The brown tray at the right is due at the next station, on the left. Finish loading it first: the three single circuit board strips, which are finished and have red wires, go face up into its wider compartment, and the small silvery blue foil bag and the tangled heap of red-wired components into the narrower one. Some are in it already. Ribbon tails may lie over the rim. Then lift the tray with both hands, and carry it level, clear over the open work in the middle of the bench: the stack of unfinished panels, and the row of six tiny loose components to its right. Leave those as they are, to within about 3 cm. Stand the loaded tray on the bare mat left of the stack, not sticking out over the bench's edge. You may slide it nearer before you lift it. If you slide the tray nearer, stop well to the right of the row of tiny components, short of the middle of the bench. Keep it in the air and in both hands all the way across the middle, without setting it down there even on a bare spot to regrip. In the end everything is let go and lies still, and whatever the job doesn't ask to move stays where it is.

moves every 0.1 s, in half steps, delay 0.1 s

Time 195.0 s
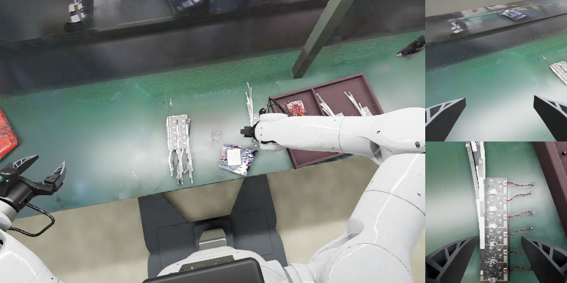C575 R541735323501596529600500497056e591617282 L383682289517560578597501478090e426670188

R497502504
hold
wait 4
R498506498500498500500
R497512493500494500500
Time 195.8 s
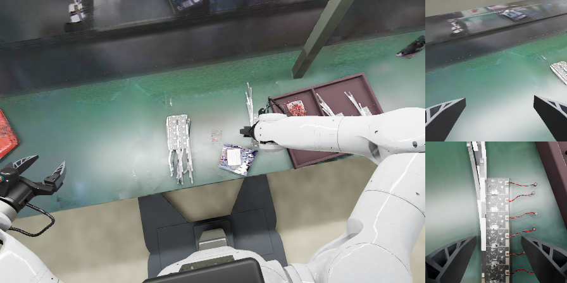C575 R540736323501596529600500497056e591618282 L383682289517560578597501478090e426670188

R499514494
R503514496
R502508498
R502506498
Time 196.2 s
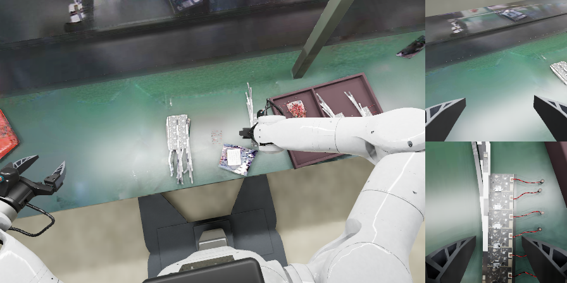C575 R540738322500596529600500499056e590619282 L383682289517560578597501478090e426670188

R502504498500500500460
R503504496500500498460
R503504495500500498460
R503502495498500500464
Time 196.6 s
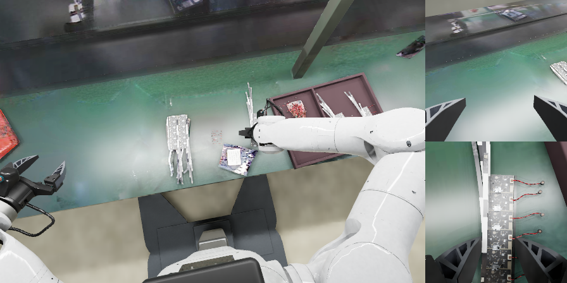C575 R539738323500595530600500499037e590619283 L383682289517560578597501478090e426670188

R503504495498500500464
R503504495498500500464
R503482495
R503462495
